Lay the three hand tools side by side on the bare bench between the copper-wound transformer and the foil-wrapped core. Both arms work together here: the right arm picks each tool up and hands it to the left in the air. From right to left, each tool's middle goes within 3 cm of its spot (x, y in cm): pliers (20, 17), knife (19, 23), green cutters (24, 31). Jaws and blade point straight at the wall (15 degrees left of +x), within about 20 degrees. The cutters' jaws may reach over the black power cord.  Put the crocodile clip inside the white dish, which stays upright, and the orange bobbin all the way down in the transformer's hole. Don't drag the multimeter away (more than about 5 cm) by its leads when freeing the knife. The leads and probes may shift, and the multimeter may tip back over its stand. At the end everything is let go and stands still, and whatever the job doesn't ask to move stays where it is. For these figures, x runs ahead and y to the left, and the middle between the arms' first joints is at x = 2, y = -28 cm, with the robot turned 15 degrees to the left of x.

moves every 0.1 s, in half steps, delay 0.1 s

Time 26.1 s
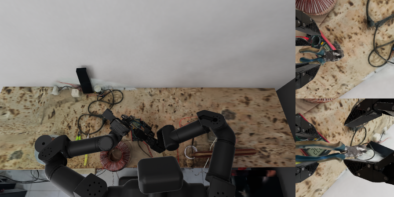C563 R489780343453559565557464574056e590696310 L479765341509591541559462571073e399716278

R501496518506498500490 L522534539500492498500
R500498508 L515542523e517496521
R500498504 L507538512e507486516
R500498504 L502526510
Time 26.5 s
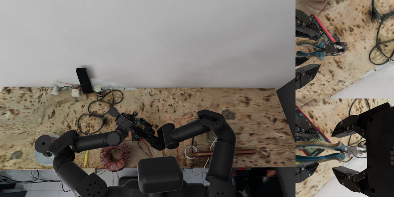C563 R489780344452558566556463574056e590696310 L482772347508591541556462574073e404719284

R500498504 L502512506500500500460
R500498504 L502506500500500500460
L502502500500500500460
L502502500500500500460
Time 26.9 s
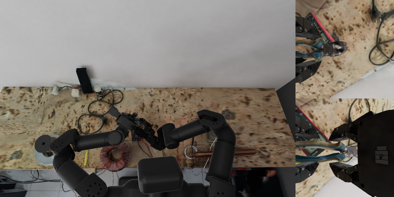C563 R490780344452558566556462574056e590696310 L482774348508591541556461573057e404718285

L502502498500500500460
L502502498500500500460
hold
hold
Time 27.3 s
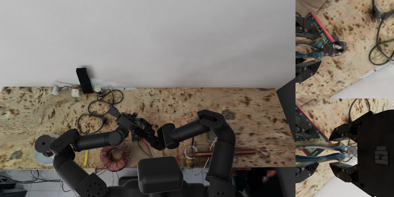C563 R490780344452558566556462574056e590695310 L482774348508591542556461573057e405718285

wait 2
R500498502500500500520
R500500502500500500520
R500500502500500500518
R502506496500500498508 L498496502
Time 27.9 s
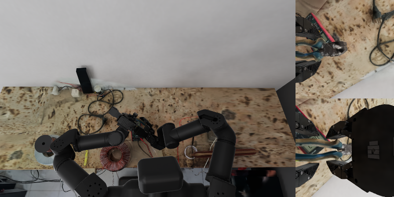C563 R489779345452557567557462573074e590695310 L482775347508591541556462574057e405718285

R502506494 L500494504
R502506494 L500494504
R502506496 L498496504
R502504496 L498496504
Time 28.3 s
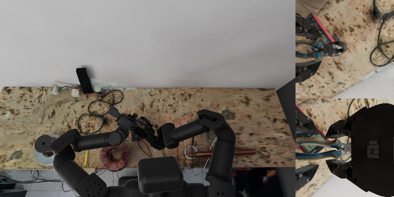C563 R489779345452557567557462573075e590695310 L482774347508591541556462574057e405718285

R511490483494506500500
R522476469490512500500
R550460463484520503500
R574456462476528501500 Le499480510
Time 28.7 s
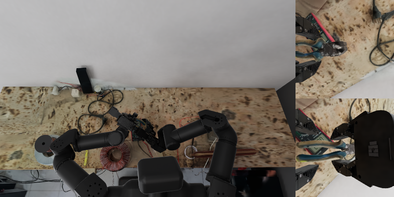C563 R495777339458562566563468571075e595693308 L482774347508591541556462574057e403717284

R604474493474532501500 L482502491496506500490e477468489
R615490520476532503500e601498447 L459502482494514502490
R632504535474534501495e605506437 L428506468488522503490
R628508532472534503495 L412506456484528503490
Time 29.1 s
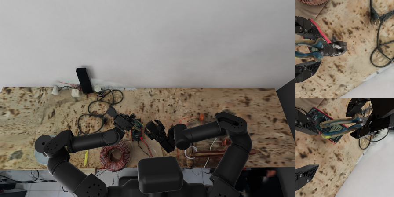C563 R518775340472575560578481560075e611690300 L476775343512593535564466569057e397711277

R628504536474536501493 L391506451482530503490
R630504540476536501495 L383506450482532503490
R630504540476534501495e557498441 L377508450480532503490
R632506539474534501500e547504446 L379508450480534503490
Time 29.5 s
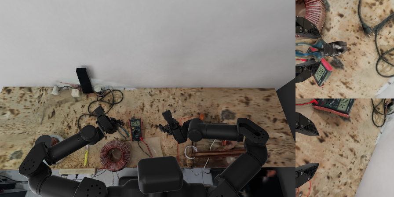C563 R544778345485586548590492543068e624688289 L454777332516597518581477554057e386702260

R630506538474536501495 L381508448480534501490
R630506538476536499500 L383508448480532501490
R630504538476536499495 L383508448480532501490
R632506537474536501500 L387510446478532501490
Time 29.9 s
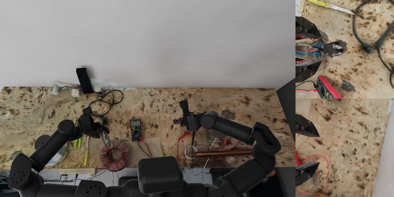C563 R569780351494594533598499521063e630688282 L430779320516599500594485532057e384699254

R634508537474534501495e500508500 L397534449472532501490
R634508537474534499500e491514512 L414558452466534502490
R630512534474536499495 L458592466462528504490
R628516534474536499500 L493618480460518506490
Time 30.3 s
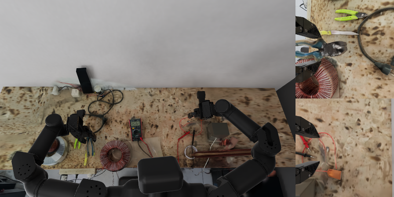C563 R595782357499599514600501498058e628690285 L411789312509597476599494511057e389705264

R608548529478530501500 L519622489462514504490
R589580524482524499500 L522614491466510506490
R550594505488512497500 L518586493476504505490
R520588501496504498500 L514566495486502503490
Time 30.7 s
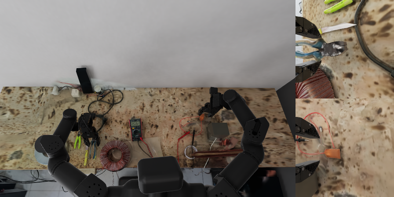C563 R613795362500600502598500482056e620694293 L416812310502589455600499502057e402716283

R502562498e486540509 L500540500
R502538498e492530504 L498522506
R498516500 L500508504
R498506500
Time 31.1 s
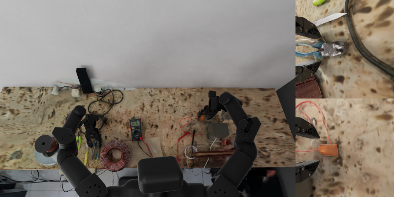C563 R613804361500600501598500482056e617699295 L415817310501588453600500501057e409717290

hold
hold
hold
hold
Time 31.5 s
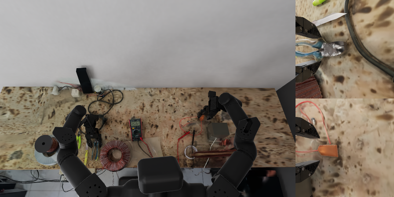C563 R613804361500600502598500482056e617700296 L415817310501588453600500502057e410717290

hold
R498522502500502500500 L502502498500498500514
R496544502500504500500 L502502498500498500509
R496554496 L502502498500500498507
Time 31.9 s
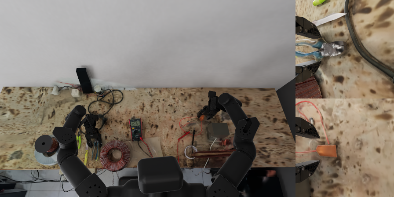C563 R612807362500600502598501480056e616702296 L415818310501588453600500503063e409716290

R498552494498502498500
R500540498 L500480500506500500500e471466487
R500530498 L500462502510498500500e446444469
R502514498 L492432504522498499500
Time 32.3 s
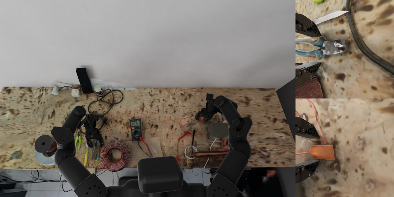C563 R612815362500600502598500479056e613706298 L416814310502590456600499503064e403712285

R502506498 L497418510532496498500
R500500500500500500460 L501418518542494496500
R500498500500500500460 L507426530548494494500
R500498500500500500460 L506434532550496496500
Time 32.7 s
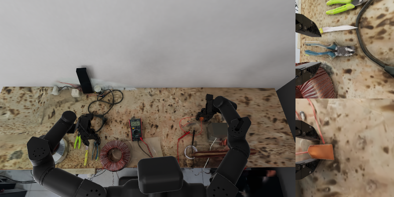C563 R613816361500600502598500479033e612706298 L415800313505598481600497507064e389701267

R498498500500500500469 L506438532548496496500
R498498500500500500469 L507448526538496496500
R500498500500500500469 L503458522532496496500
L503472516522498497500
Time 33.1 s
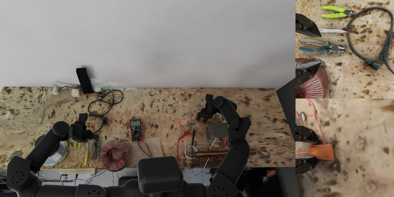C563 R612816361500600501598500479033e612706298 L415790318507599509599492509064e383697249

L500482510514500499500
L502490508506500500500
L500494504
L500496504
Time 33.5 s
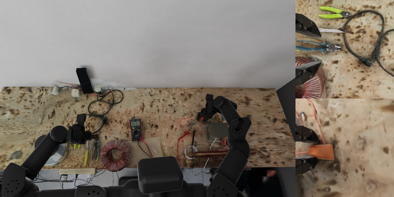C563 R612816361500600502598500479033e612706298 L415788318507599513599491510064e382696244

L500496506
L500496506
L500496506
hold
hold
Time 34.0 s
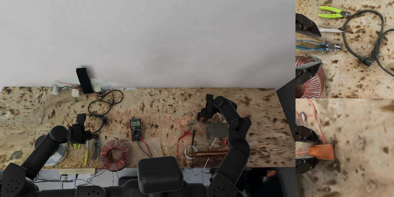C563 R612816361500600502598500479033e613705298 L416788318508599514599491510064e382696244

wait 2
R500478500500496502490 L508496502502500498500
R500454500502492506490 L516492503502500496500
R502418506506486510490 L526488503504500492500
R500394506507482514490 L534484504503498490500
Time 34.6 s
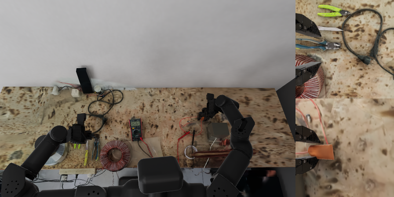C563 R612808360497600502599503485033e616701296 L418787319510598516599488510064e382696243

R480376505509478518490 L542478504505496488500
R464372502509474520490 L546476506505498488500
R423404492511472521490 L554472507505498484495
R391436485511472521490e529492471 L561470509507496482495
